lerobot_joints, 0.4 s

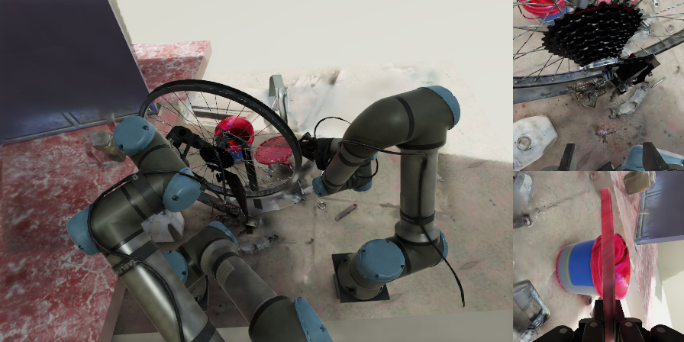R joints -75 -125 -136 44 129 -106, 503 -127 268, 42 79 -45, 36 31 88, 10. L joints -53 -35 -119 -112 76 68, 218 213 520, 21 -18 -96, -54 -84 4, 60. Camera -198 44 1245, 52 -1 -85, -6 -100 -2
{"right_j1.pos": -75.1, "right_j2.pos": -125.1, "right_j3.pos": -135.8, "right_j4.pos": 44.2, "right_j5.pos": 129.1, "right_j6.pos": -106.1, "right_grip.pos": 11, "left_j1.pos": -53.4, "left_j2.pos": -35.4, "left_j3.pos": -118.5, "left_j4.pos": -112.0, "left_j5.pos": 76.0, "left_j6.pos": 68.0, "left_grip.pos": 68}

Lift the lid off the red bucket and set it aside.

{"right_j1.pos": -78.2, "right_j2.pos": -97.7, "right_j3.pos": -149.7, "right_j4.pos": 11.6, "right_j5.pos": 126.0, "right_j6.pos": -110.6, "right_grip.pos": 0, "left_j1.pos": -78.9, "left_j2.pos": -30.8, "left_j3.pos": -130.5, "left_j4.pos": -105.6, "left_j5.pos": 72.2, "left_j6.pos": 67.9, "left_grip.pos": 69}
